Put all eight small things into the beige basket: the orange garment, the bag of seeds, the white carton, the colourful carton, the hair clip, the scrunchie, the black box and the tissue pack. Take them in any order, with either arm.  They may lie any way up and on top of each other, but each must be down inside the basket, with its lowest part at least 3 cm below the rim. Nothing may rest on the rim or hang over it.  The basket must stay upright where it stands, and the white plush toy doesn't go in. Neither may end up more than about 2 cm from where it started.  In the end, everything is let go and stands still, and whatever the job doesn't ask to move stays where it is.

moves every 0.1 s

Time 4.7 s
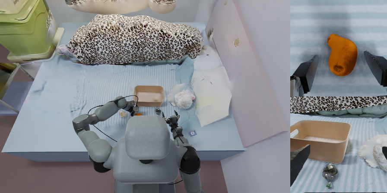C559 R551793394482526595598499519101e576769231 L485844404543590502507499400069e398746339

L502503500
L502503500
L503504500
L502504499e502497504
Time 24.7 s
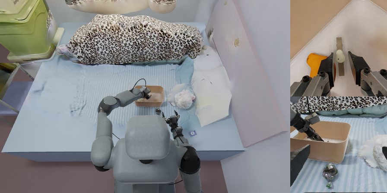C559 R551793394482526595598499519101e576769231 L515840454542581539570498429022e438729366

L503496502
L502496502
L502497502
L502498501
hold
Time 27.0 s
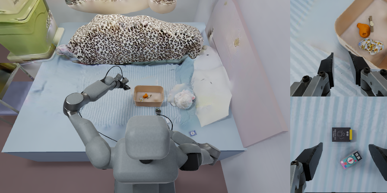C559 R524824365492595531598503518070e611769299 L465800453543581539570498428022e397700353

R495522500497499496500 L487498501
R496515497e500496510 L492500501e501493500
R498506497e504494509 L495500501e502494501
L498500500
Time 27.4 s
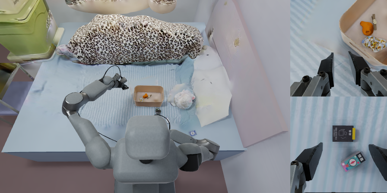C559 R523829365493595530598501519070e611767305 L462799454542581540570499429022e397698352

hold
hold
hold
hold
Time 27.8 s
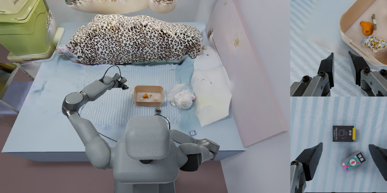C559 R523829365493595530598501519070e611767305 L462799454542581540570498429022e397698352

hold
hold
R499511503
R498521507
R499531509500501500500e500495511
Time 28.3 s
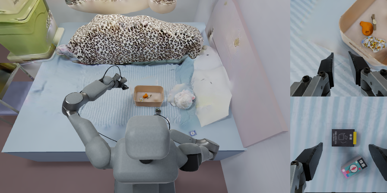C559 R522834367493595530598502518070e611768306 L462799454542581540570498429022e397698352

R498536508e500494515
R502529509
R502522507
R499513505500501500490e499495513
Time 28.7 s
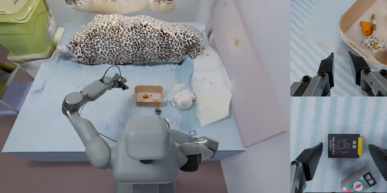C559 R522844370493595530598502517068e611766309 L462799454542581540570498429022e397698352

R499509503499501500490e501492516
R500504503500499499464
R501502502500500499469
R500501500500500500478
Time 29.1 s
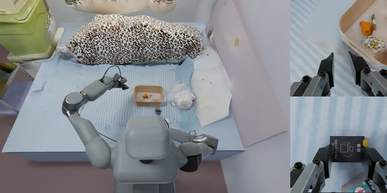C559 R522846370494595529598501517037e611764313 L462799454542581540570498429022e397698352

R500500500500500500492e502496506
R499500500500500500495e502496506
R500500500500500500495
R500500500500500500495
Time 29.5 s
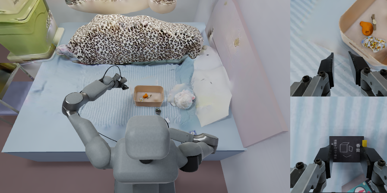C559 R522846371494595529598501517036e611763314 L462799454542581540570498429022e397698352

R500500500500500500505
R500489500
R500478501
R499462513
R499452522501498501500e506478527
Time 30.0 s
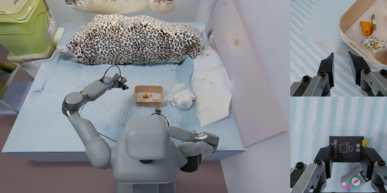C559 R522837372494596527598502517036e612761317 L462799454542581540570498429022e397698352

R499450539502495501500e506469536
R501452550503492500500
R502459557502491500500
R502463561502490500500e500465534
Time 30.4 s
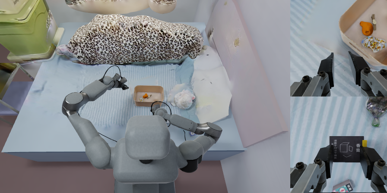C559 R522820389489596527595503530036e614748331 L462799454543581540570498429022e397698352

R503467565502490499500e502442544
R505471565502490499500
R508477568502490498500
R511481570502490497500e478393545
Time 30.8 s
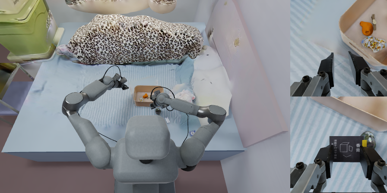C559 R520810413482595525589505545036e612720348 L462799454543581540570498429022e397698352

R512492572502490496500e463410539
R514500574503491496500
R513520566502491497500
R510535557501491497500e455502523
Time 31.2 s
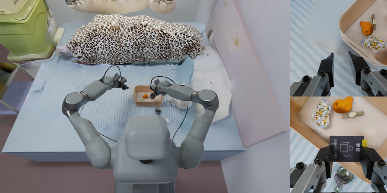C559 R521813438479595523580503560036e596700361 L462799454543581540570498429022e397698352

R507551542500494497500e455518520
R505558533501496498500
R504555520
R505548513
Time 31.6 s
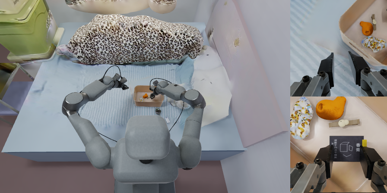C559 R521834449479595522577502564036e582710368 L462799454543581540570498429022e397698352

R503533509
R503523505e482511503
R503515504500500499519e486503503
R503511503500499499519
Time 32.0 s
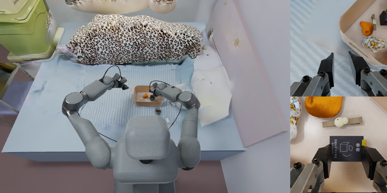C559 R521842450479595522577502564045e576715369 L462799454543581540570498429022e397698352

R502504504501500500514
R503502501501500499505
hold
hold
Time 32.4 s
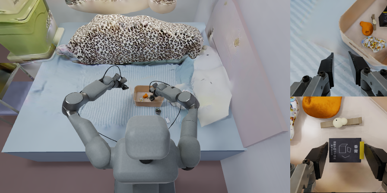C559 R521843451480595522577501564054e575716369 L462799454543581540570498429022e397698352

hold
hold
R502489500
R502477499
R505460495
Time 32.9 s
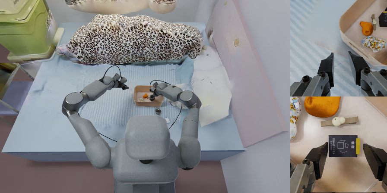C559 R523838450481595523577500564054e578711368 L462799454543581540570498429022e397698352

R505449491500501501500
R508443482500504501500
R511442474500506501500e534448486
R517454459499507501500e537451480
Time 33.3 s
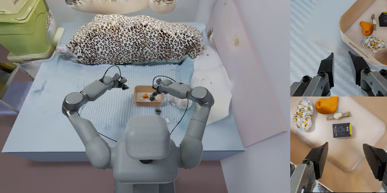C559 R528817443481595525582501557054e592695363 L462799454543581540570498429022e397698352

R526465452500507500500
R531487442499508500500
R529500439499508500500
R527512438498507500500e534493474
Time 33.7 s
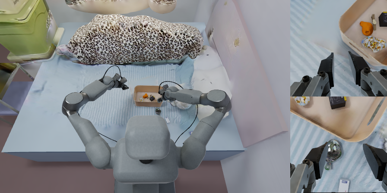C559 R540812422485595527589500546054e609686351 L462799454543581540570498429022e397698352

R528518440498508501500e531499475
R530522442499508500500
R530524442499508500500
R525524446499506500500
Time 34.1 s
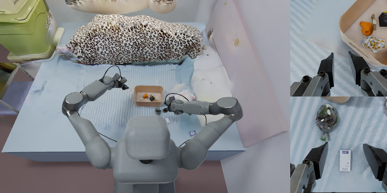C559 R552820401489595529594500535054e620688341 L462799454543581540570498429022e397698352

R524526450498505500500
R517525464e519519481
R512523475e513519487
R504512488
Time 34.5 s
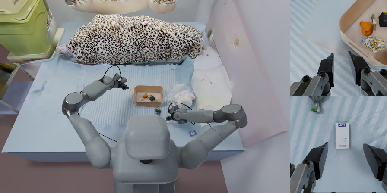C559 R559829388490595528595501532054e627694334 L462799454543581540570498429022e397698352

R500504495
hold
hold
R498511503
R496521506500499501500
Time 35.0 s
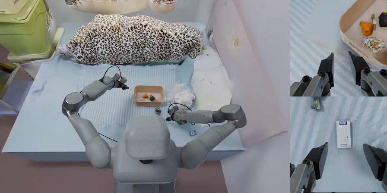C559 R558832388489595528595501532054e626696336 L462799454543581540570498429022e397698352

R496531508
R498535511
R498530509
R500522507e494518507
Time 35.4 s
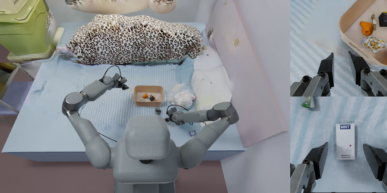C559 R557843391489595528594502533054e621702342 L462799454543581540570498429022e397698352

R499513505501499500492e498514502
R499509503500500500492
R499505502500500500464
R499502502500500500468
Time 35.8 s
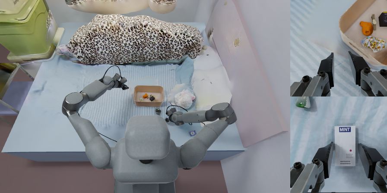C559 R557847392489595528594501533034e620705343 L462799454543581540570498429022e397698352

R499501501500500500478
R499500501500500500490
R499500500500500500490
R500500500500500500490
hold
R500489499500500500504
R501477498
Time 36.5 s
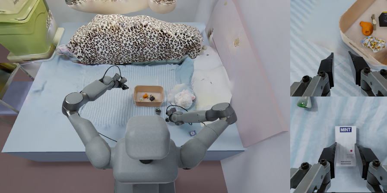C559 R557844392489595528594501533028e621704342 L462799454543581540570498429022e397698352

R501458497
R501447496501502500500
R498439497501506501500e525483466
R496434498501509501500e524488464
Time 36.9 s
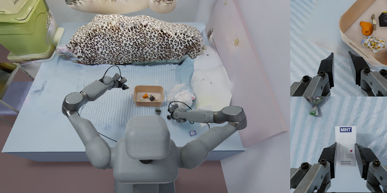C559 R559824390492596528596500526028e628696333 L462799454543581540570498429022e397698352

R489432512503512502500
R484434521504514502500
R480443536505516501500
R475452546505516500500
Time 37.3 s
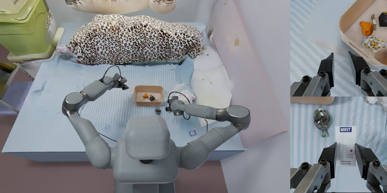C559 R553801399498595532600501504028e627691333 L462799454543581540570498429022e397698352

R473464555504517500500e468497540
R473472560504518500500e464507541
R472484561503518500500
R471490561503518500500
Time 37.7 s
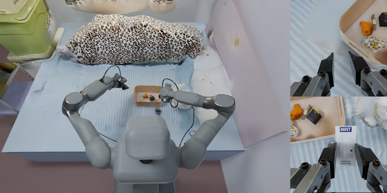C559 R542792422507593536598501480028e611692350 L462799454543581540570498429022e397698352

R474500562503518500500e451526538
R477509562503518500500e450537534
R481528554502519500500
R486539551502519499500
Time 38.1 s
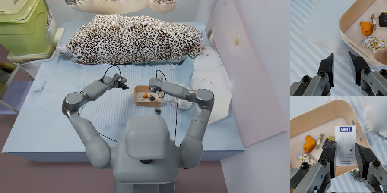C559 R533797445516592537590502456028e591704364 L462799454543581540570498429022e397698352

R496551538502518498500e451551515
R503559529502518498500e457558506
R506569515500515500500
R508568510500511500500
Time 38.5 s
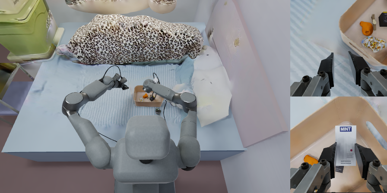C559 R532821456524591535579502439028e573723368 L462799454543581540570498429022e397698352

R512558508500507499500
R512551506500504498500e479538491
R508536504e485530491
R504528500
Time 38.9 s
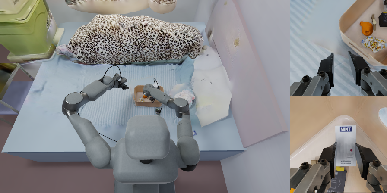C559 R535839457527590533576501435028e565735365 L462799454543581540570498429022e397698352

R504516503500500500515
R504510503500500500515
R502506501500500500511
hold
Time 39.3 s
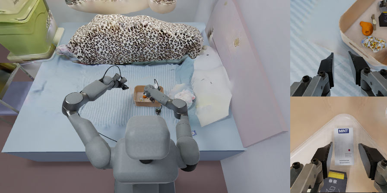C559 R536843458527590533576501435041e563737365 L462799454543581540570498429022e397698352

hold
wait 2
R498487499
R495476497
R492458493501499500500
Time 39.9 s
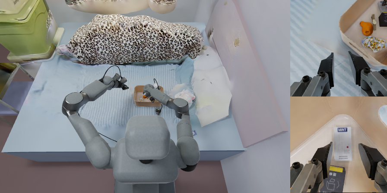C559 R535837456528590533576500435041e567734365 L462799454543581540570498429022e397698352

R491447487501498501500
R496442476500494501511
R503442468500491501511
R516454458500487501529e567477484
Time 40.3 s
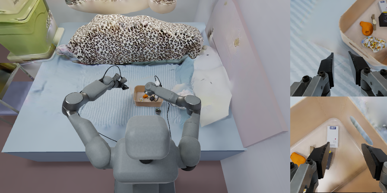C559 R537816446525590535581500441053e585724363 L462799454543581540570498429022e397698352

R523464451500484502523e571480475
R532479445499483501530
R534486445500483500519
R538496445499483500512
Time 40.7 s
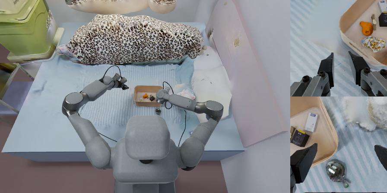C559 R551809426516591539592501460085e612717349 L462799454543581540570498429022e397698352

R540501445499483501500
R542506447499483500500
R542509447499484500500
R543512447499484500500
